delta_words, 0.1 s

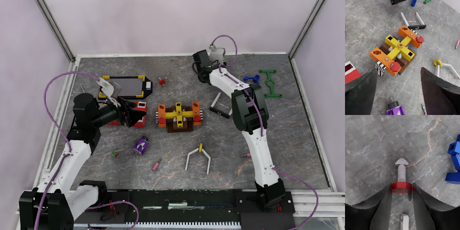R 205 908 726, 52 58 62, 85 -32 -42, 27. L -147 740 461, 79 18 59, 62 -28 -74, 59. Camera 956, -3 86 50, 100 3 0

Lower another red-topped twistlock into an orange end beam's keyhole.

R left 28 up 27 near 27 tipnear 15 ccw 18 tipright 9 close 13 L right 0 tipaway 0 open 1
